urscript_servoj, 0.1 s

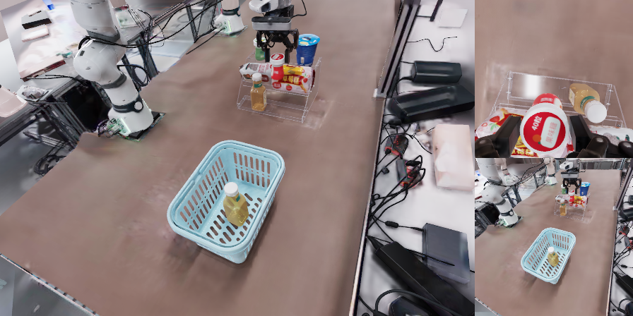R joints 16 18 10 -99 -4 115 112, 583 260 248, -1 -1 -100, -100 -10 1, 55. Camera 879 -606 743, -36 57 -74, 90 41 -12
servoj([0.2755, 0.3060, 0.1678, -1.7214, -0.0674, 2.0119, 1.9524])
rq_move(35)

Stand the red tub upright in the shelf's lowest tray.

servoj([0.2789, 0.3985, 0.1480, -1.7181, -0.0781, 2.1023, 2.0295])
rq_move(194)
